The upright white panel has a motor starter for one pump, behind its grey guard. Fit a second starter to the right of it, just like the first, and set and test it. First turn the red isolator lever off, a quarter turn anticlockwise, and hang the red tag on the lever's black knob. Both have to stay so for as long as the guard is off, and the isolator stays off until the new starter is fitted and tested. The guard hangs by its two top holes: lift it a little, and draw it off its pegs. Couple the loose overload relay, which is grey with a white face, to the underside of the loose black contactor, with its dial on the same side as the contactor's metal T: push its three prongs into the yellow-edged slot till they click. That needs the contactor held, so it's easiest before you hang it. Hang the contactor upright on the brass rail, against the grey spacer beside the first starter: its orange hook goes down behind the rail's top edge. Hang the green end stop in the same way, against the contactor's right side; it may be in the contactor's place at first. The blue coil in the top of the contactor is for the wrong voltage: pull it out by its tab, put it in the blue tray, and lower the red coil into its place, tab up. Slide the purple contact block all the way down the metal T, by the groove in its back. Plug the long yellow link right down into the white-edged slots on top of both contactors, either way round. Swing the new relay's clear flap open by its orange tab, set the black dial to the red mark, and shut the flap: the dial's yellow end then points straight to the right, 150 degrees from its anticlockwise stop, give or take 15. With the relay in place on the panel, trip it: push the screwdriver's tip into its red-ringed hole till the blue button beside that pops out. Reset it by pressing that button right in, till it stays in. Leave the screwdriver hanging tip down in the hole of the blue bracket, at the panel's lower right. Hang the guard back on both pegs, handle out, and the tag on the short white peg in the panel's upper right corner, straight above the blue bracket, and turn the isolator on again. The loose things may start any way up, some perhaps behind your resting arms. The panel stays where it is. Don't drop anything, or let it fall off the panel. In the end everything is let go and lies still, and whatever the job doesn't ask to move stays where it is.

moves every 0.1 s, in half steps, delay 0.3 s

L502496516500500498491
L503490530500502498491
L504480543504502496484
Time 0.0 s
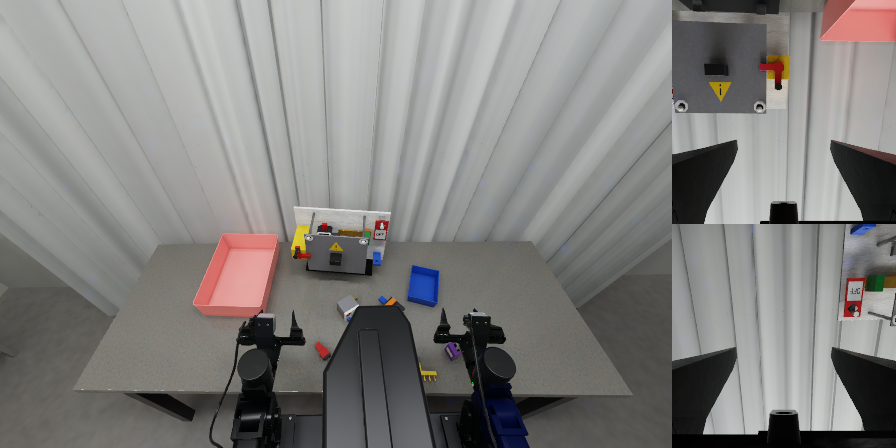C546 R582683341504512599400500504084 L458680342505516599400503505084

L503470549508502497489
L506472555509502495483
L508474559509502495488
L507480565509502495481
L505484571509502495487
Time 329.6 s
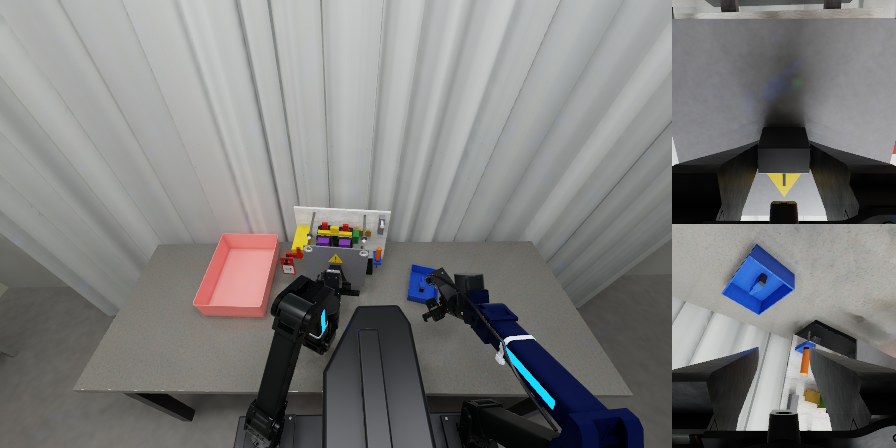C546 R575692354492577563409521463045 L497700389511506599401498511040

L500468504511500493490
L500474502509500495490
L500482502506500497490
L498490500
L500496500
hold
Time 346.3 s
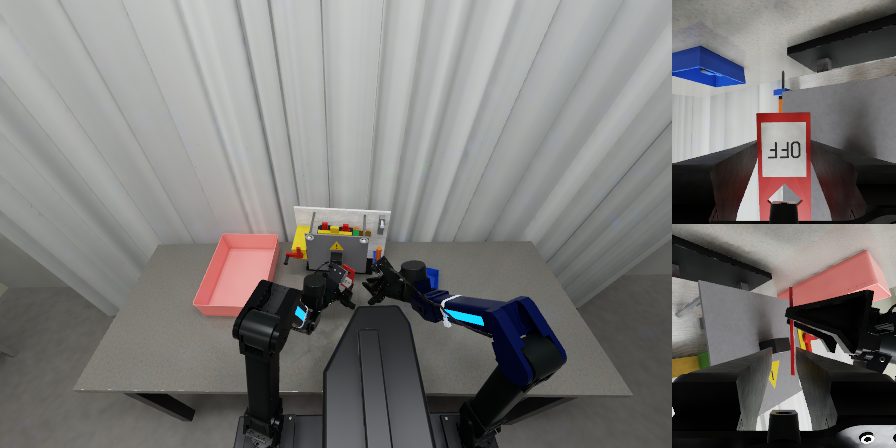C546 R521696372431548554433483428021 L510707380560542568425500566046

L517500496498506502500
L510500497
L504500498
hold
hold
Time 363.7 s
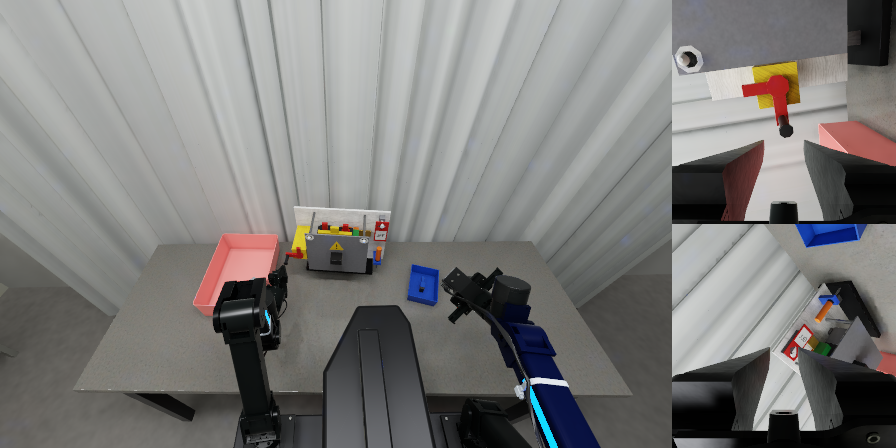C546 R581667354486549586434560455025 L453698390512511599487599490036

L504508521
L502508520
L502508516
L503508514
L505508515
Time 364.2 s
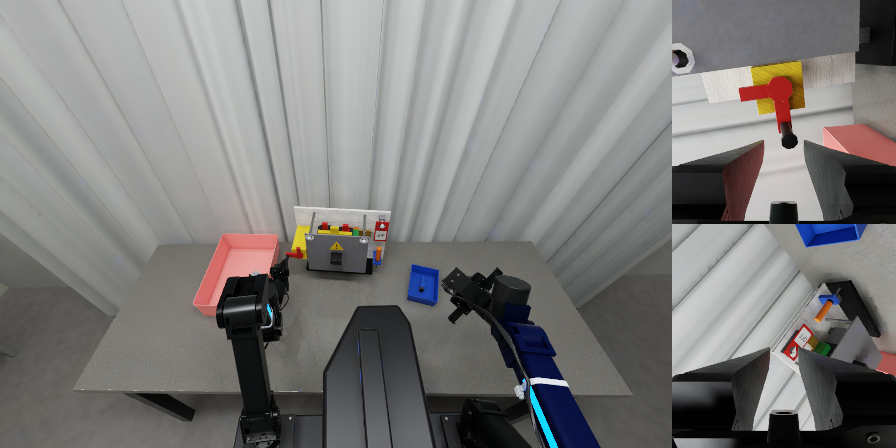C546 R581667354486549586434560455025 L454699396512511599487599491036

L505506515
L503508514
L501506508
L502506502496500500476
L502504500498500500476
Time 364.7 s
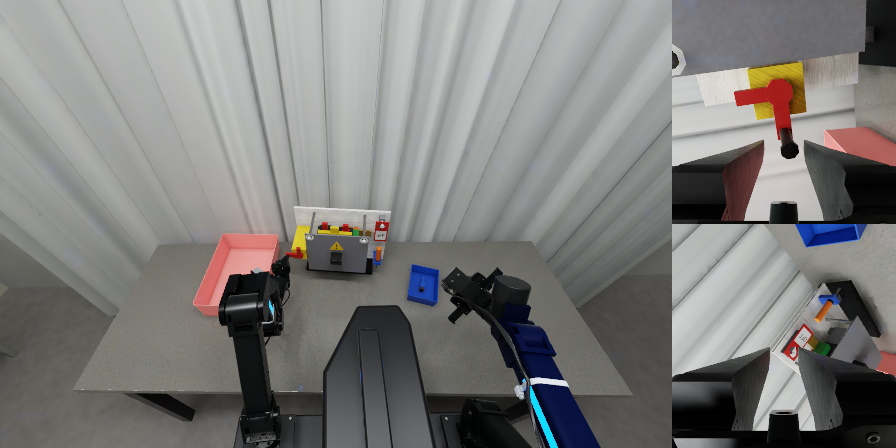C546 R581667354486549586434560455025 L454699400512511599487599491036

L502504500498500500486
hold
hold
hold
L502498500500500500507
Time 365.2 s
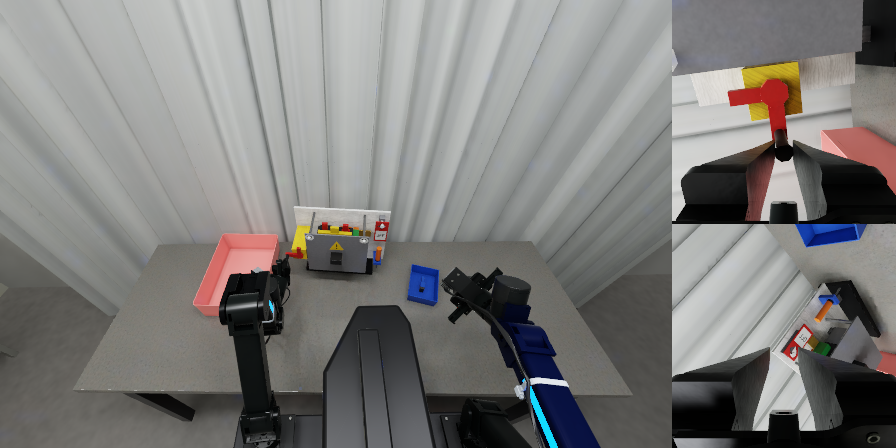C546 R581667354486549586434560455025 L454701400512513599487599489016

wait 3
L500498502502500504500
L500496502501502508500
L500490500502502520500
L502488500503504528500
L502484500504504537500
L504480500506506543500
L506480501505506547500
L508478499507506549500
L510480499507506549500
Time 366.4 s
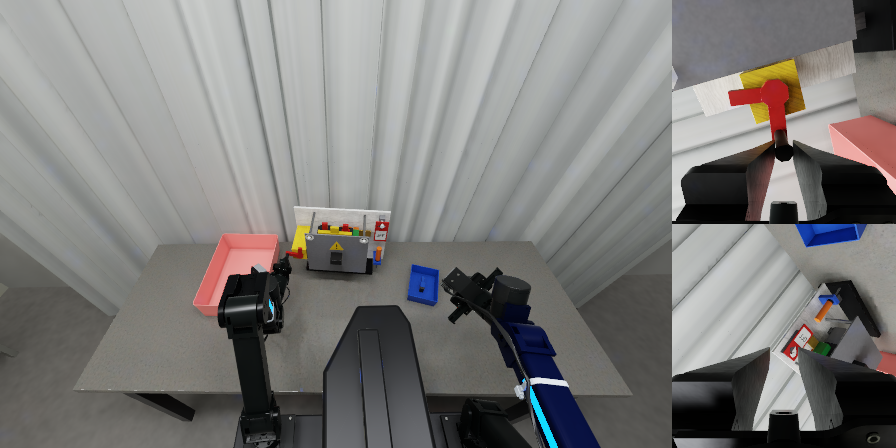C546 R581667354486549586434560455025 L454698400511514598464593491015

L510480499507508549500
L512480499505508547500
L514482499505508547500
L516482500507506547500
L518482498507508547500
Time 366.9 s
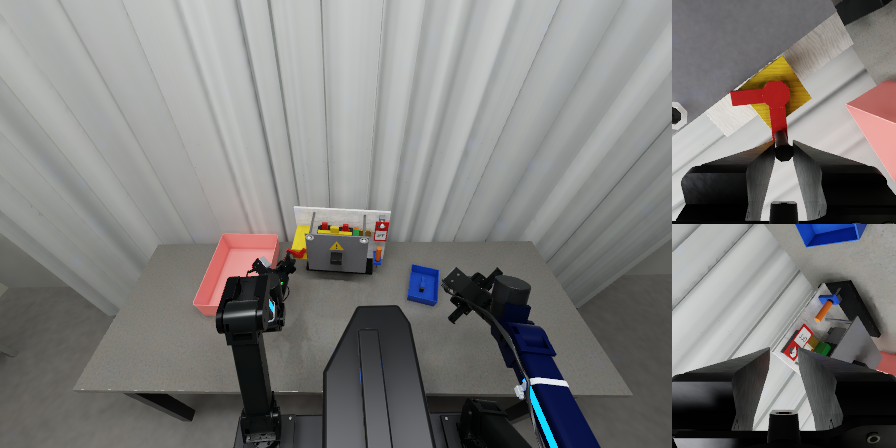C546 R581667354486549586434560455025 L456694400511515598433575496015

L520484498507508547500
L520486498505508547500
L522488498505508547500
L524490498505510549500
L524492498505510545500
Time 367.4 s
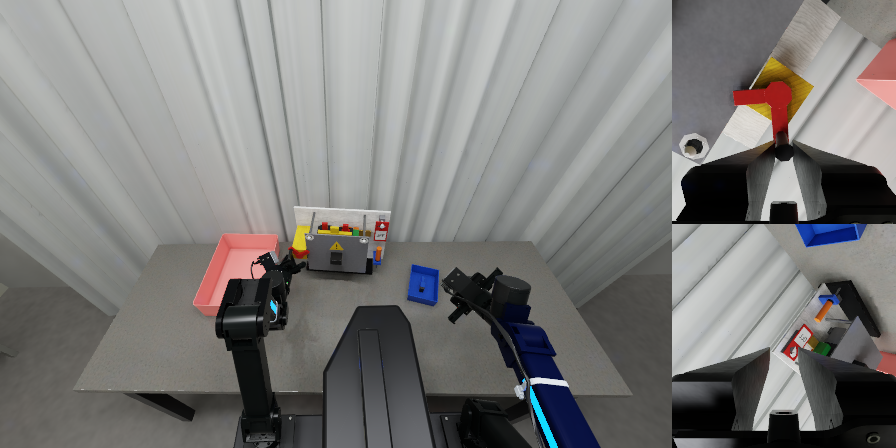C546 R581667354486549586434560455025 L459692400509515598413550500015

L524494498506510543500
L520496498505508531500
L520498498503508528500
L520498498503508528500
L520500498502508524500
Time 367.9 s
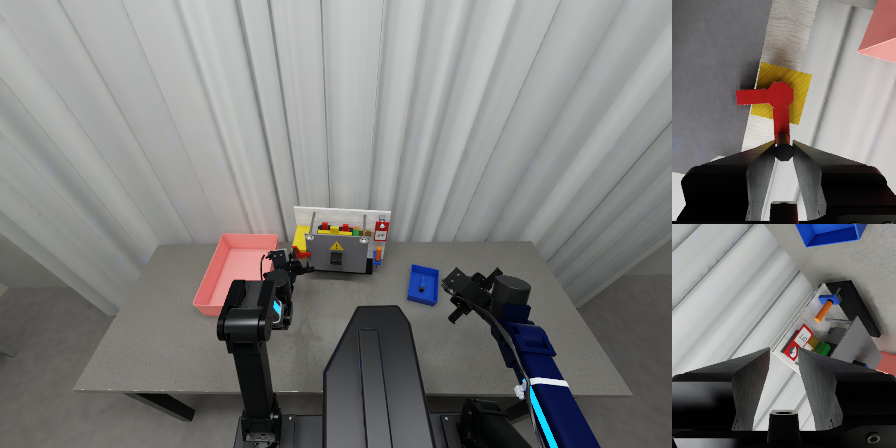C546 R581667354486549586434560455025 L462690399508515599402518505015

L518500500502508518500
L514502499501508512500
L514502499501506510500
L512502499499506506500
L512502499500506502500
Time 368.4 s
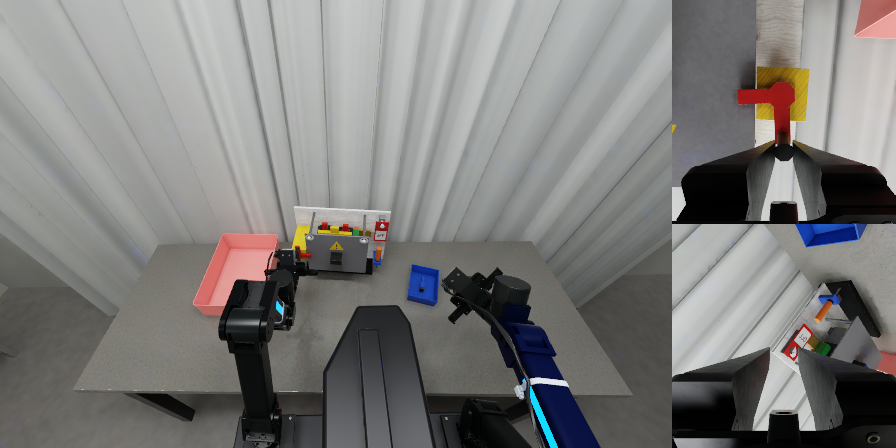C546 R581667354486549586434560455025 L464690399508515599400504507015

L510502499
L510502499
L510502499500506500515
L510500499500506500515
L504500500500502500510
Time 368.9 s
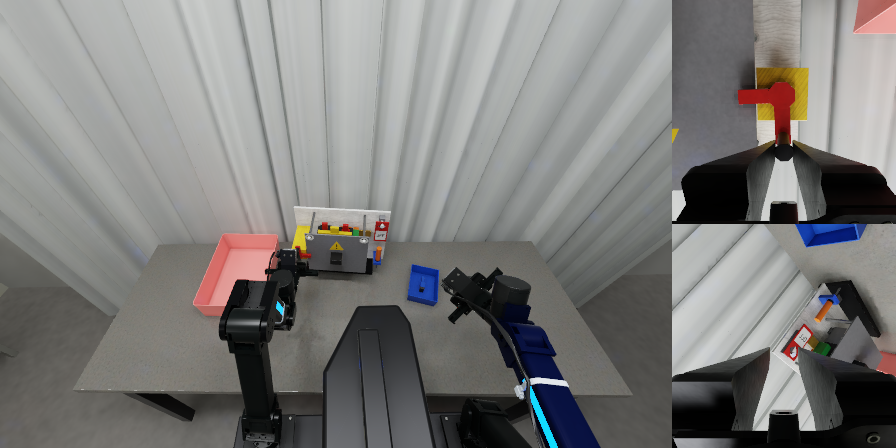C546 R581667354486549586434560455025 L465690399509515599400501509017

L496502502
L494502499
L494500499
L494500499
hold
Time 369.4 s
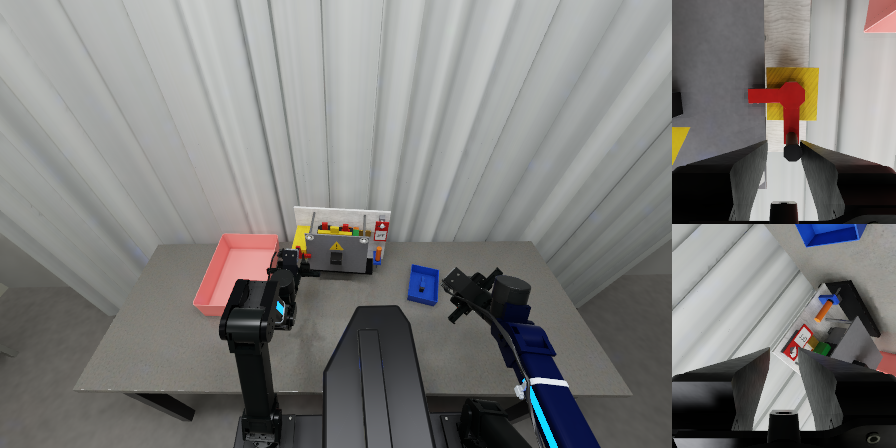C546 R581667354486549586434560455025 L466690399512515598401501512029

hold
hold
hold
L498500484
L497500468
L495490447
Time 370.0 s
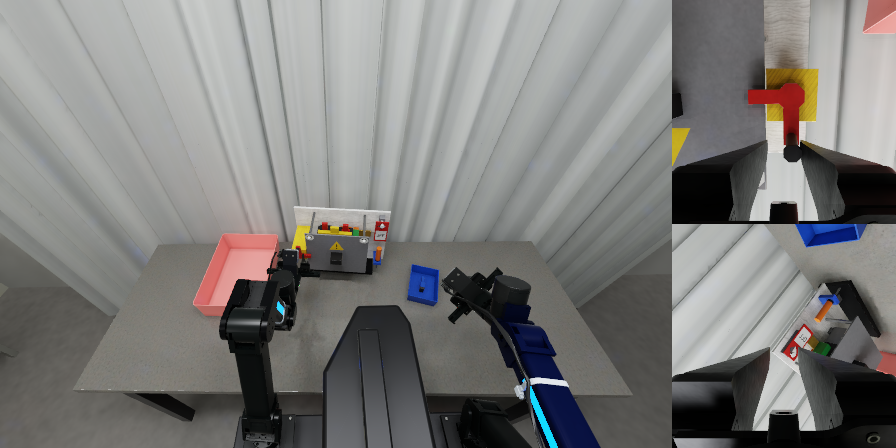C546 R581667354486549586434560455025 L466690399511515598401501511029

L494482439
L493482447
L494482457
L495484465
L497484472
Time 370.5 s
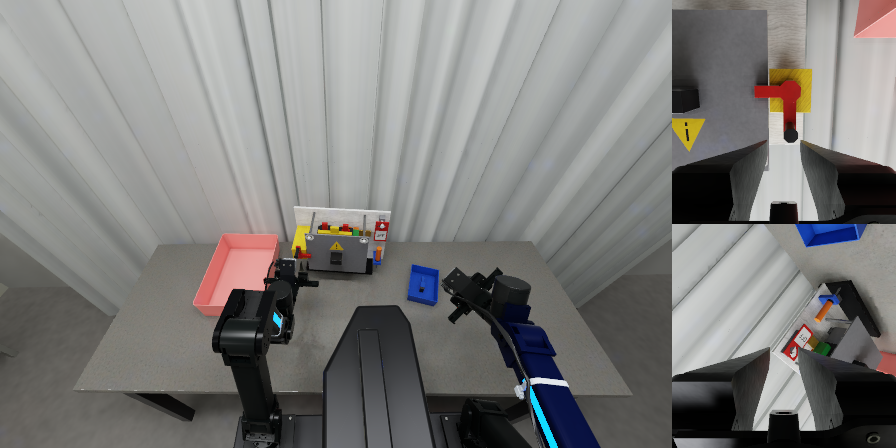C546 R581667354486549586434560455025 L465689387511515598401501511029

L498492478
L498494482
L500496484
L499494486
L499496486
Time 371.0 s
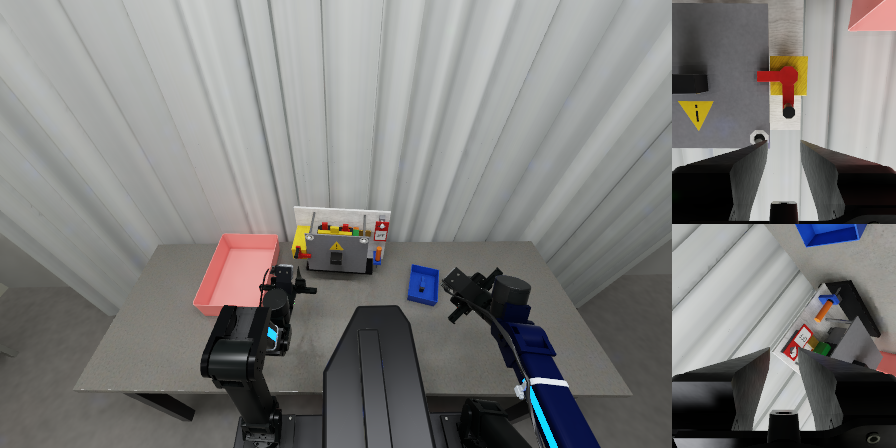C546 R581667354486549586434560455025 L464686381510514599401501510029

L499496486
L499498488
L499498494
hold
hold
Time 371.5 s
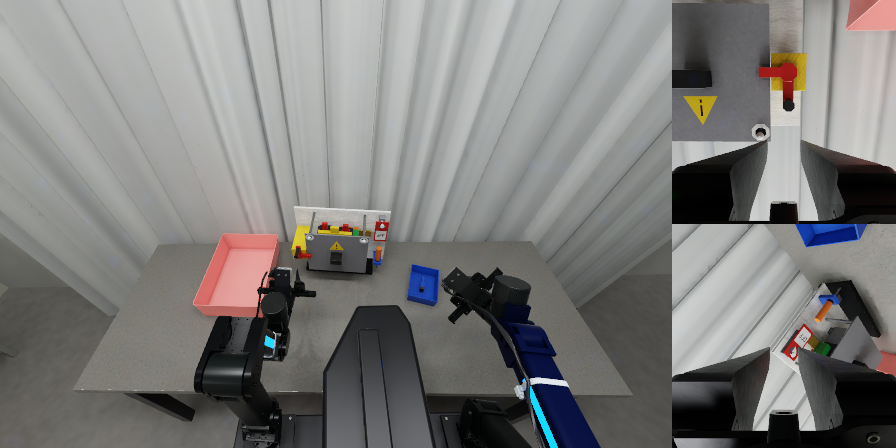C546 R581667354486549586434560455025 L464684378510514599401501510029

hold
hold
hold
hold
hold
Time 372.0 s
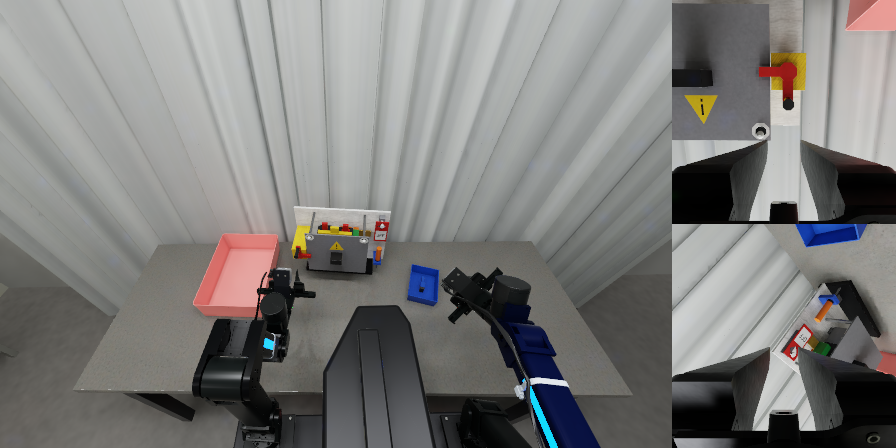C546 R581667354486549586434560455025 L464684377511514598401501511029

hold
hold
hold
hold
hold
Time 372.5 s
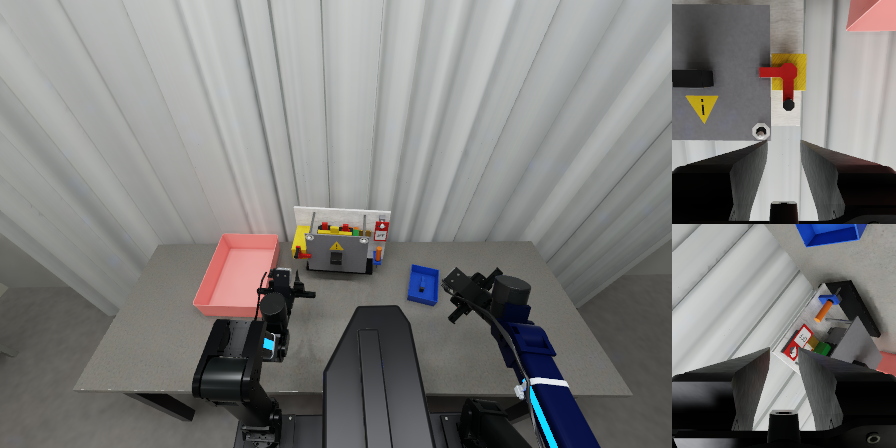C546 R581667354486549586434560455025 L464684377511514598401501511029

hold
hold
hold
hold
hold
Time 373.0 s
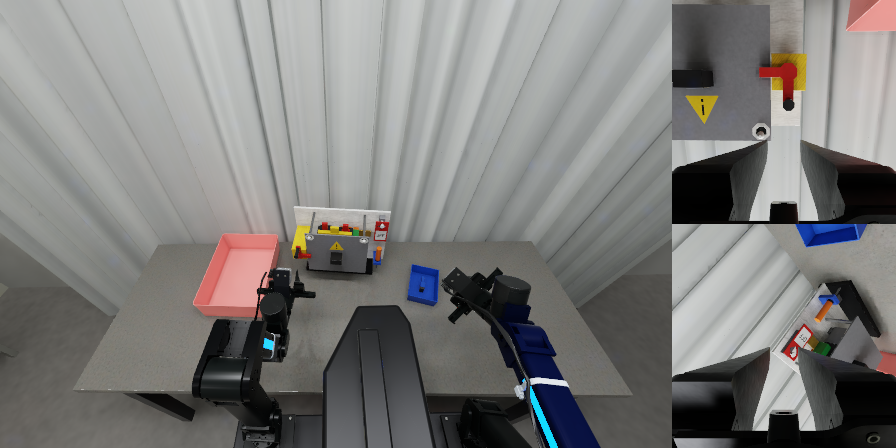C546 R581667354486549586434560455025 L464684377511514598401501511029

done
